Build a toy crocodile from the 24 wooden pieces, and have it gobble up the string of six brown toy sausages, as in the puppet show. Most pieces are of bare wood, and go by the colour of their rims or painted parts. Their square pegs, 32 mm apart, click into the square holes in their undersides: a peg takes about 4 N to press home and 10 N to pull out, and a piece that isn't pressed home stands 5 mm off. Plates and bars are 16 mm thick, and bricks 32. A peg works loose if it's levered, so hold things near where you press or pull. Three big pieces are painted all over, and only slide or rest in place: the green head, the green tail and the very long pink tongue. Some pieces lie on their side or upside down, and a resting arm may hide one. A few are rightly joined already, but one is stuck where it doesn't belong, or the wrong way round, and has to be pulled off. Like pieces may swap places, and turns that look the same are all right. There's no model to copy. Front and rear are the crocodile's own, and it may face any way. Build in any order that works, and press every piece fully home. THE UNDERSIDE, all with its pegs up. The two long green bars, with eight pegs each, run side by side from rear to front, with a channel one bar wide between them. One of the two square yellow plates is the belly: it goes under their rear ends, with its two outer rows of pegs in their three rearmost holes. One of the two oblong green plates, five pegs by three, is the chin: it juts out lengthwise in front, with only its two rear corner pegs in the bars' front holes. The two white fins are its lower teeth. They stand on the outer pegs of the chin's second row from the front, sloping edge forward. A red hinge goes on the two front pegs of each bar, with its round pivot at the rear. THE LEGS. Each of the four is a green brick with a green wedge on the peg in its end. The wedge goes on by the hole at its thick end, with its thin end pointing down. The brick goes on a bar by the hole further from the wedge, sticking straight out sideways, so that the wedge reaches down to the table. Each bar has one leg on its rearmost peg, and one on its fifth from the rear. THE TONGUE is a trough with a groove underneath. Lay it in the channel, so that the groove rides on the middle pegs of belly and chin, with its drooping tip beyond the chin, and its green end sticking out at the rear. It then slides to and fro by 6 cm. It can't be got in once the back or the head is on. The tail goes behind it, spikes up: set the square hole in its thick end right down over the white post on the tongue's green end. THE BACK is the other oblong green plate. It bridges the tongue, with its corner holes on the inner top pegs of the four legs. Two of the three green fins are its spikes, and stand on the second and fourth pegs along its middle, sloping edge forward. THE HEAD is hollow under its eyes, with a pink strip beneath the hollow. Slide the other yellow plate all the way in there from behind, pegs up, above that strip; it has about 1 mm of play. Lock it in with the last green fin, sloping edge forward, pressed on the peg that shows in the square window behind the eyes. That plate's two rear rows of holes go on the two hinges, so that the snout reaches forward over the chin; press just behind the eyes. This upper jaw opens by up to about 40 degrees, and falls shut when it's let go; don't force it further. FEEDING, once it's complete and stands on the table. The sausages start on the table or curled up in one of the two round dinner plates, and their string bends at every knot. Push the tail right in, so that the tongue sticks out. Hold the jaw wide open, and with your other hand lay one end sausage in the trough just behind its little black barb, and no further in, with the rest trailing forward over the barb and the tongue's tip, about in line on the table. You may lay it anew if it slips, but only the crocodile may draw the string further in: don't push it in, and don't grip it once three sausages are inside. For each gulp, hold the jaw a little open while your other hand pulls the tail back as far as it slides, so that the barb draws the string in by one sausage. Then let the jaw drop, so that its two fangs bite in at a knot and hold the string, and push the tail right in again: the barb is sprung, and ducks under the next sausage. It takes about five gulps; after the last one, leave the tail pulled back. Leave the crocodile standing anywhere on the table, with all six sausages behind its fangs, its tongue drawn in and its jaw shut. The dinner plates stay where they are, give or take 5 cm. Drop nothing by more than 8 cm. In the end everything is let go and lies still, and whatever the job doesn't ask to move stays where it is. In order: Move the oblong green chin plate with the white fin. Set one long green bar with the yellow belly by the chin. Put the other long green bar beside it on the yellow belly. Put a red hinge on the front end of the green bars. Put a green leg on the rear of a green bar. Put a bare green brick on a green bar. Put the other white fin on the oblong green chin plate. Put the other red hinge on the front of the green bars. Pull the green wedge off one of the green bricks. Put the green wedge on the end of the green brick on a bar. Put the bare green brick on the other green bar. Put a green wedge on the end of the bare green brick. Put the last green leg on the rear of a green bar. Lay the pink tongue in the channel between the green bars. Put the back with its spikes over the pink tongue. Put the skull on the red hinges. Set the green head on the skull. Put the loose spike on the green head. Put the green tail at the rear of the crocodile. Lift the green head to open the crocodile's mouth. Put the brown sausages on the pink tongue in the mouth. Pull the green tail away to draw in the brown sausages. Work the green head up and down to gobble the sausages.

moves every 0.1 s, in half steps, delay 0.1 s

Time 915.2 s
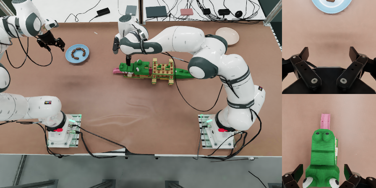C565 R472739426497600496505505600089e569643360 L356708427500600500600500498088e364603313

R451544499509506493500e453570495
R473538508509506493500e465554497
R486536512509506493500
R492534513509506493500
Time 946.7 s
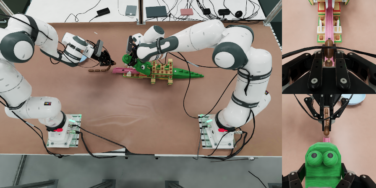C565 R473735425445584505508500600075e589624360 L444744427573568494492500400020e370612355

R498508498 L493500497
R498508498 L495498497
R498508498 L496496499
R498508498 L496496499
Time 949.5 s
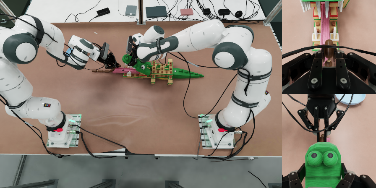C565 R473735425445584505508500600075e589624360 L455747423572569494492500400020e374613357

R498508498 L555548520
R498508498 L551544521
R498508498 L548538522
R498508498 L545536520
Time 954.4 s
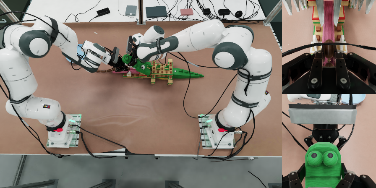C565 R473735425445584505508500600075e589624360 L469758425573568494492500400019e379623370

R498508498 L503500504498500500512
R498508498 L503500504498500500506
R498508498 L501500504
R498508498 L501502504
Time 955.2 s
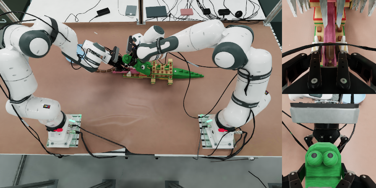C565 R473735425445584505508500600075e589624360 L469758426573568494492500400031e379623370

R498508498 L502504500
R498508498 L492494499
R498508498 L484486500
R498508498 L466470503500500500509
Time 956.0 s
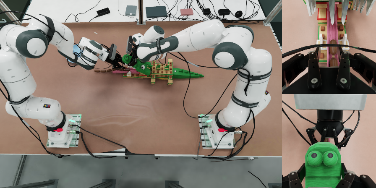C565 R473735425445584505508500600075e589624360 L463751429574567494492500400040e376619365

R498508498 L393394487500500502540
R498508498 L387386486501498504540
R498508498 L385384486503498504536
R498508498 L417418482503498504524
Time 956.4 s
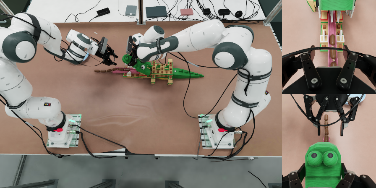C565 R473735425445584505508500600075e589624360 L448736430574567493492499400076e371611354

R498508498 L451454481503498504512
R498508498 L479486479
R498508498 L494502483
R498508498 L498506488
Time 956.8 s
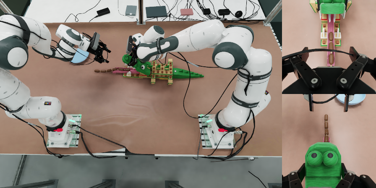C565 R473735425445584505508500600075e589624360 L442730429573568494493500400089e370607345

R498508498 L499504492
R498508498 L501502494
R498508498 L501500496
R498508498
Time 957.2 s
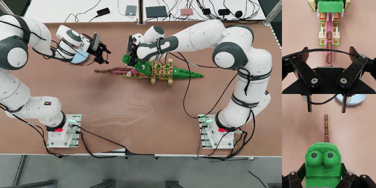C565 R473735425445584505508500600075e589624360 L442730428573568494492499400089e370607345

R498508498
R498508498 L496498503
R498508498 L496498503
R498508498
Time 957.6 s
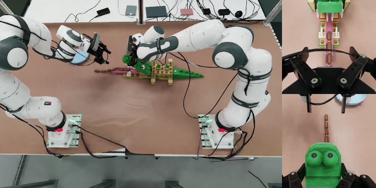C565 R473735425445584505508500600075e589624360 L442730428573569494492499400089e370607344

R498508498
R498508498
R498508498
R498508498
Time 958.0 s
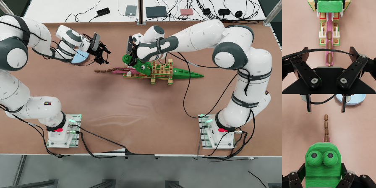C565 R473735425445584505508500600075e589624359 L442730428572569494492500400089e370607344

R498508498
R490516499498500488490
R482524501499500480490
R476538501498500470490
R472546502497500464490
R470552502497500462490
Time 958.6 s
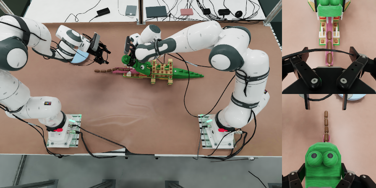C565 R472738425454589504508500600075e585627359 L442730428572569494492500400089e370607344

R472554502498500460490
R474556502498500460490
R476558501498500460490
R478558503498500460490
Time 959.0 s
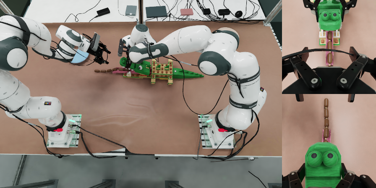C565 R468744425470595501507501600075e576634359 L442730428572569494492500400089e370607344

R480558505500502460490
R483558506500502460490
R485558508500502458490
R489544510502502469514
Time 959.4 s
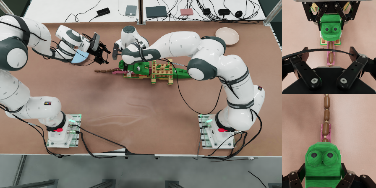C565 R467752424488599499506502600075e568644360 L442730428572569494492500400089e370607344

R492528511503502479514
R495514511505502489514
R496498513507502493508
R493486519508500497500
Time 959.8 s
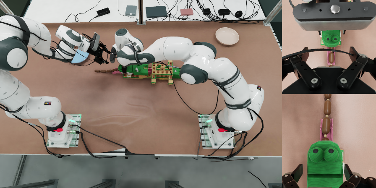C565 R467757423495600497508504600089e564652360 L442730428572569494492500400089e370607344

R493484519510498497500
R495488519510498497500
R496496515508498497500
R499504510
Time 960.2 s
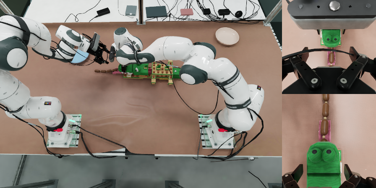C565 R465754425496600499508501600089e563653360 L442730428572569495492500400089e370607344

R501508506
R503506504
hold
hold
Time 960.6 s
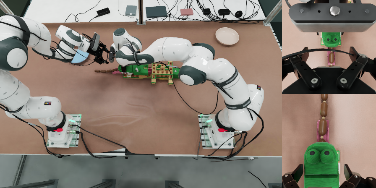C565 R466756426497600500508500600089e563654360 L442730428572569495492500400089e370607344

R500496500
hold
R502486500
R502474500
R504452497
R506434497
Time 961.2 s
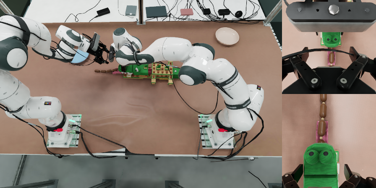C565 R465754426496600501508499600089e563653360 L442730428572569495492500400089e370607344

R509404495
R511378492
R511362492
R513356492
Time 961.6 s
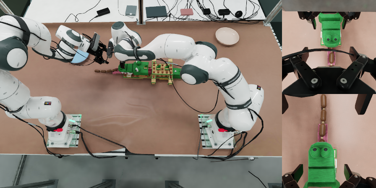C565 R465739426496600501508499600089e564649359 L442730428572569495492500400089e370607344

R511358492
R509362493
R507406495
R505450495
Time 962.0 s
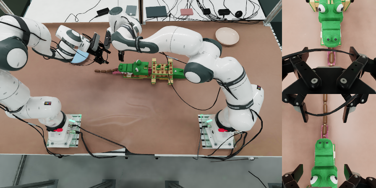C565 R465718426496600501508499600089e566645358 L442730428572569495492500400089e370607344

R506486497
R505504495
R505506495
R503506495
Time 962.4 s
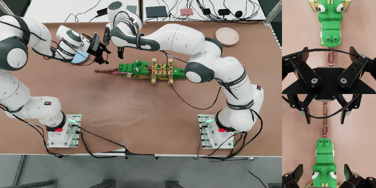C565 R465715426496600501508499600089e567644358 L442730428572569494492500400089e370607344

R503506495
R504504497
hold
hold
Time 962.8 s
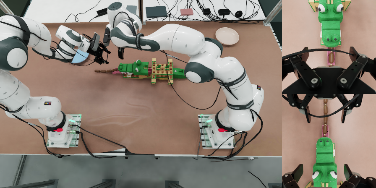C565 R466716426497600500508500600089e567644358 L442730428572569494492500400089e370607344

hold
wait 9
R528508496500500498500
R556520494499500496500
R582528494499498494500
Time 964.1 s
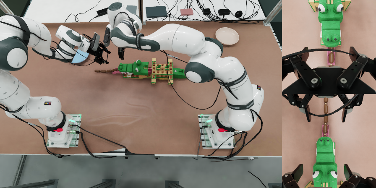C565 R468717425497600500508500600089e568641357 L442730428573569494492500400089e370607344

R598530494499498492500
R606530491499498492500
R606530489499498494500
R606530489499498494500
